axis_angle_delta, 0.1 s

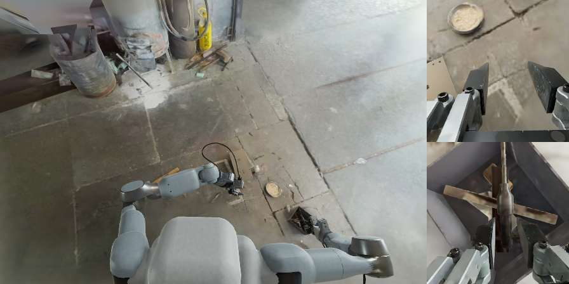R 203 -581 41, 39 11 -91, 28 -96 0, 24. L 352 -186 223, -9 -64 -77, -99 14 0, 40. Camera 51 -34 1462, 44 2 -90, 2 -100 -1

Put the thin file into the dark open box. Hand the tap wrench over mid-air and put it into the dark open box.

right position: 0.0 0.0 2.4; rotation: -0.52 -0.56 -0.65 0.1; gripper: 2.4
left position: -0.1 0.0 0.0; rotation: -0.16 -0.45 -0.88 0.1; gripper: 4.1
